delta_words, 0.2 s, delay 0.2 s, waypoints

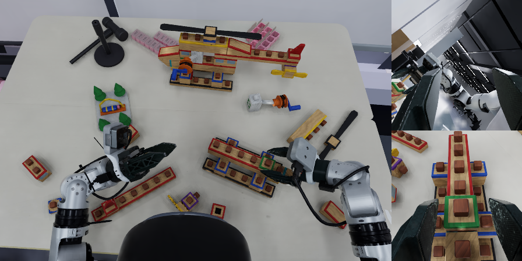R 169 598 194, -79 51 34, 41 3 91, 49. L -57 480 176, 87 -47 16, -29 -74 -61, 49. Camera 700, 0 91 42, 100 0 0

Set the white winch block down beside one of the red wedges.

R right 6 up 31 away 11 tipnear 1 cw 8 tipleft 2 open 32 L right 1 tipaway 0 open 1
